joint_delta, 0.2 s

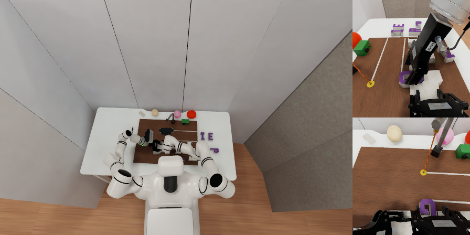R joints 74 126 -135 -56 30 72 76, 392 45 68, 39 4 -92, 5 -100 -3, 57. L joints -34 -104 97 43 -83 -72 99, 347 106 57, 3 -66 -75, -100 -4 -1, 44. Camera -140 -18 1452, 48 0 -88, 3 -100 1

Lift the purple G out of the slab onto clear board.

R509514503544501473490501 L503500507498511507496499
